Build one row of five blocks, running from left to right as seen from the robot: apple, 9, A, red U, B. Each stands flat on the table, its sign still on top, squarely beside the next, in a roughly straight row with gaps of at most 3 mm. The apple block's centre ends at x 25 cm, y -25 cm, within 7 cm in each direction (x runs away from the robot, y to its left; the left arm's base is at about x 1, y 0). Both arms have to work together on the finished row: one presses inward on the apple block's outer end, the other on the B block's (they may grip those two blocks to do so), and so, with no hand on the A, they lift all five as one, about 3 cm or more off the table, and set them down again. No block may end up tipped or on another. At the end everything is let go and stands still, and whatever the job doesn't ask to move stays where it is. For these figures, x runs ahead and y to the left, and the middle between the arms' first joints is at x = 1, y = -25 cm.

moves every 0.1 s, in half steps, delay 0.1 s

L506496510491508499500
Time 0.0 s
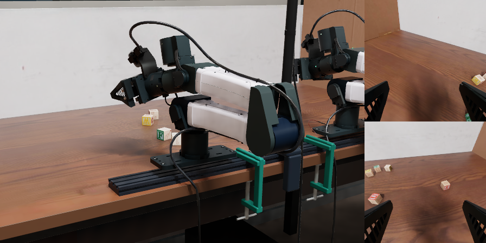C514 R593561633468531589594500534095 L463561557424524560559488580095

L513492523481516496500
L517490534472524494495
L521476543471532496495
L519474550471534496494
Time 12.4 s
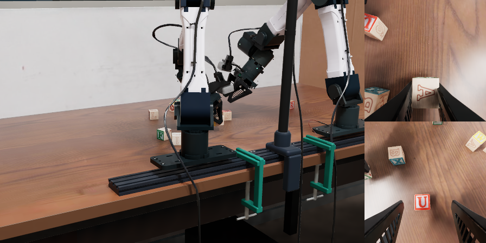C514 R538585644437578495485494599065 L528595609552580531549502413029

L507494512
L508488514
L508486514
L508486514505500496500
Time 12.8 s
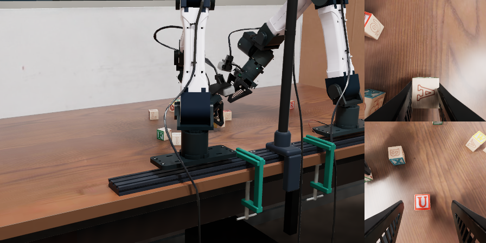C514 R538585644437578495485494599065 L529596609552580530549501413029

L506486515505500496500
L507486512
L507488512
L507488512
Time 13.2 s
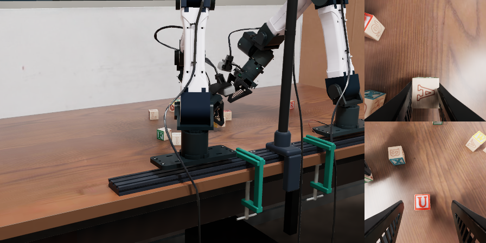C514 R538585644437578495485494599065 L529596609552580531550501413029

L507488512
L505490509
L506494504
L504496500
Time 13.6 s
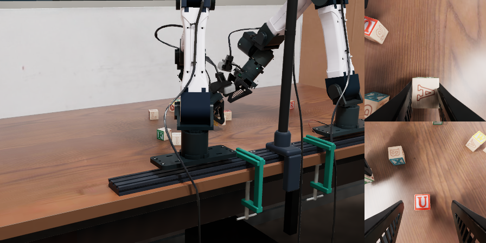C514 R538585644437578495485494599065 L529595611552579532550502413029

L504496500
hold
hold
hold
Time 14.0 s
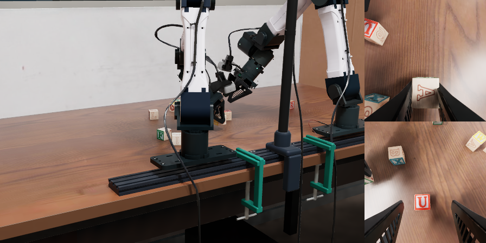C514 R538585644437578495485494599065 L530594611553579532549502413029

hold
hold
R498508501 L503504501
R497514499 L506508500
R496526495497498497500 L510516498496500501500
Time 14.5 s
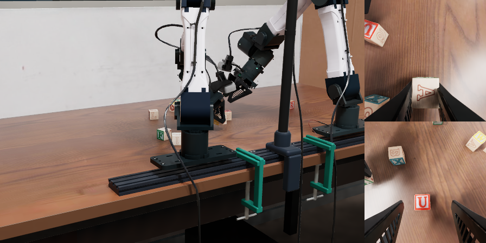C514 R537585644437578495485494599065 L530594611553578532549503413029

R497538493496496495500 L511524496494500500500
R497544493494496496500 L511526496494500500500
R499542496497496497500 L508520499
R499540498497496497500 L504514499
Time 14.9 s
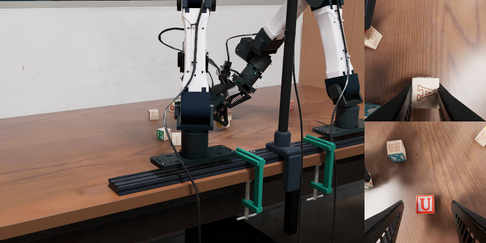C514 R537591643440579492484498599065 L533597611554578530548501412029

R499540496497496497500 L501510497
R499538498 L499510496
R498534501499496498500 L499510496
R502530499 L498510494
